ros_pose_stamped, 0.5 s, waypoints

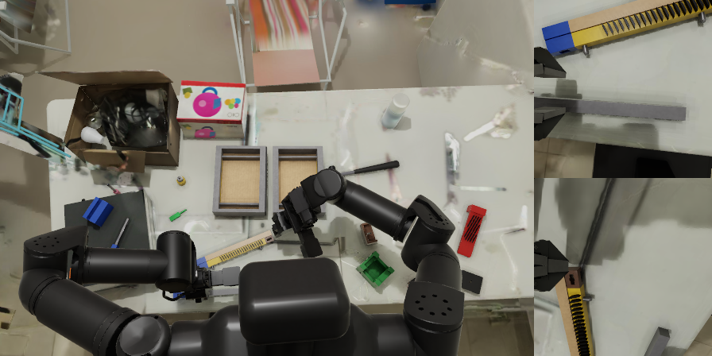R 304 2 49, -11 33 -94, -33 88 34, 0. L 151 221 53, 1 -4 -100, -100 -9 0, 33. Camera 36 23 1308, 33 0 -94, -3 -100 -1
right_pose: {position: {x: 0.3040, y: 0.0015, z: 0.0487}, orientation: {x: 0.174, y: -0.969, z: -0.173, w: 0.027}}
right_gripper: {position: 0.0000}
left_pose: {position: {x: 0.1509, y: 0.2211, z: 0.0533}, orientation: {x: 0.739, y: -0.673, z: 0.016, w: 0.013}}
left_gripper: {position: 0.0328}

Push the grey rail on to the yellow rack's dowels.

right_pose: {position: {x: 0.3041, y: 0.0015, z: 0.0486}, orientation: {x: 0.174, y: -0.969, z: -0.173, w: 0.027}}
left_pose: {position: {x: 0.1336, y: 0.2337, z: 0.0465}, orientation: {x: 0.719, y: -0.695, z: 0.001, w: -0.001}}
left_gripper: {position: 0.0321}
